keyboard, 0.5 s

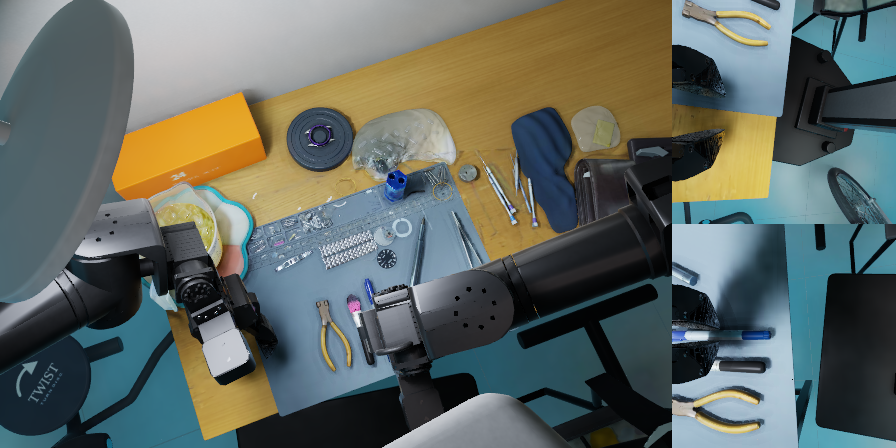R 70 947 102, -4 99 12, -96 0 -28, 10. L -121 902 46, 20 89 -40, -90 1 -44, 31. Camera 960, 0 96 27, 100 0 0

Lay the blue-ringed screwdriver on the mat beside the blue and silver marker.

R> r3 z11
